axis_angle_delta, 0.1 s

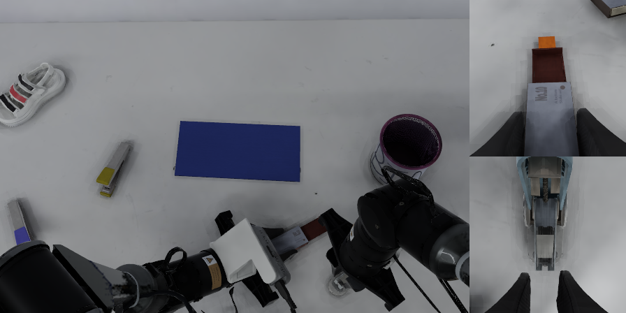R 213 -146 61, -6 8 -100, -83 -55 0, 15. L 271 -62 13, 42 -78 -47, -88 -47 0, 30. Camera 1 8 868, 44 0 -90, -1 -100 0

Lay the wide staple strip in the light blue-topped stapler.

right position: 0.8 -1.2 -1.4; rotation: 0.09 0.67 0.73 0.6; gripper: 0.8
left position: 0.0 0.0 0.0; rotation: -0.57 -0.81 -0.12 0.1; gripper: 2.4
